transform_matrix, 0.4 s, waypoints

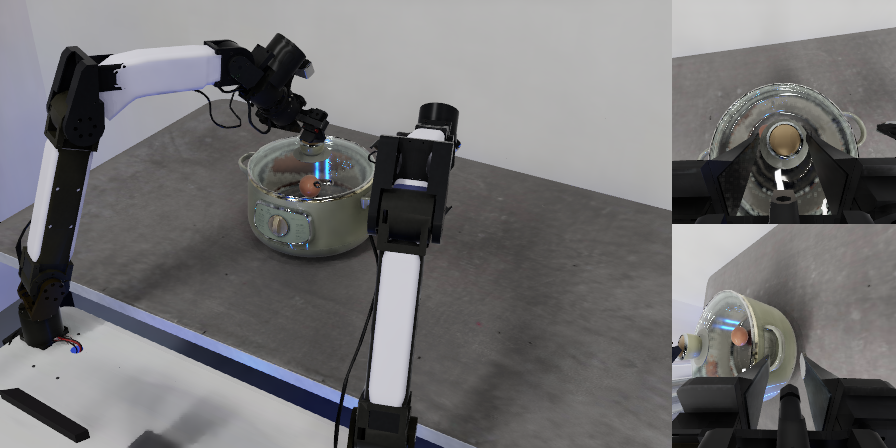R 480 -76 141, 45 55 -70, 4 -80 -60, 33. L 484 103 205, 66 -12 -75, -18 -98 1, 55. Camera -586 -576 842, 72 42 -55, 50 -86 0
right matrix: 0.891 0.045 0.451 0.480 -0.238 -0.800 0.550 -0.076 0.386 -0.598 -0.703 0.141; gripper: 0.033
left matrix: 0.734 -0.179 0.655 0.484 -0.130 -0.984 -0.123 0.103 0.667 0.005 -0.745 0.205; gripper: 0.055

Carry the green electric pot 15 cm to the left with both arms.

right matrix: 0.891 0.043 0.451 0.480 -0.240 -0.800 0.550 -0.076 0.385 -0.598 -0.703 0.141
left matrix: 0.840 -0.068 0.538 0.451 0.120 -0.944 -0.307 0.206 0.529 0.322 -0.785 0.211; gripper: 0.056
